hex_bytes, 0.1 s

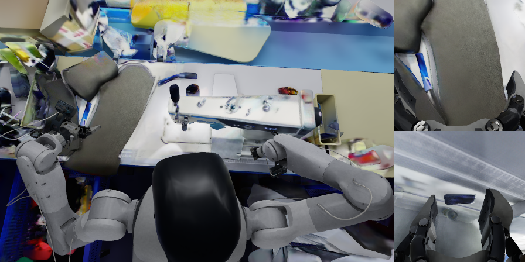R 297 1138 257, -7 98 17, -92 0 -39, 59. L -427 964 348, 37 57 74, 89 1 -45, 126. Camera 1149, 1 96 30, 100 -1 0

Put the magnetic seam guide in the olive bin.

7F68027E780080080087D800800800800800800000
